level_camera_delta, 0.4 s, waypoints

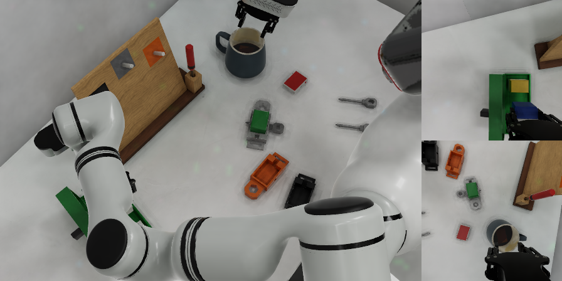R 89 952 820, -16 99 6, -90 -17 40, 45. L -175 1000 435, 1 100 -2, 77 1 63, 48. Camera 1079, 0 87 50, 100 0 0

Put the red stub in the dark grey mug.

R569510445507520481501 L500500500500500500488
